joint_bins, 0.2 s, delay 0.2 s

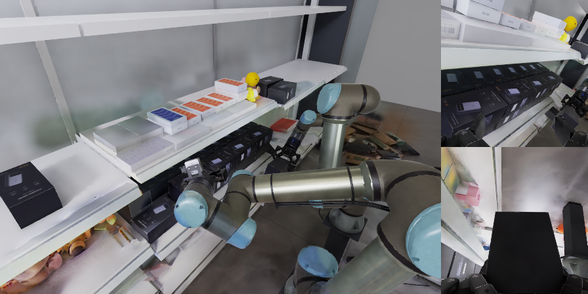R joints 39 -76 114 -72 -59 -168, 386 -275 45, -5 88 -48, -98 -12 -13, 72. L joints 115 -106 124 -135 -155 223, 403 298 310, 55 -75 -37, -68 -66 31, 87. Camera -66 779 830, 55 -65 -52, -76 -65 0

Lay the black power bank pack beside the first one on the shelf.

140 115 135 148 142 130 95 97 122 130 144 136 158 255
